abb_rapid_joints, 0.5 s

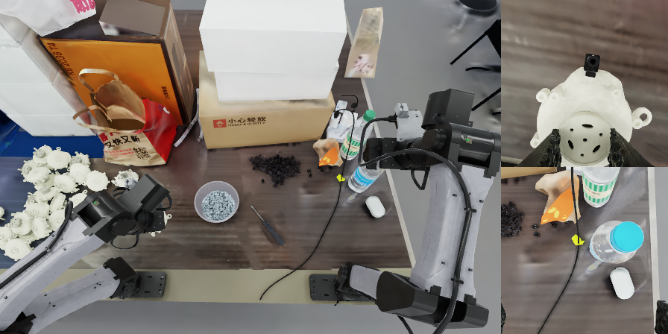R joints -14 78 98 -85 -7 -13, 274 -356 296, 44 1 -90, -1 -100 -1, 94. L joints -39 58 52 -74 -12 -47, 156 232 136, 26 6 -96, 17 -99 -1, 30. Camera -44 -37 858, 45 0 -89, 1 -100 0
T_ROB_R: MoveAbsJ [-14.2,77.8,98.3,-85.0,-6.6,-12.5], vmax, fine, tool0;
T_ROB_R: g_MoveTo 94.0;
T_ROB_L: MoveAbsJ [-38.6,57.8,51.7,-73.8,-11.9,-47.5], vmax, fine, tool0;
T_ROB_L: g_MoveTo 30.2;

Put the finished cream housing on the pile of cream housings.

T_ROB_L: MoveAbsJ [-10.7,53.5,52.2,-74.3,-3.0,-11.5], vmax, fine, tool0;
T_ROB_L: g_MoveTo 0.0;
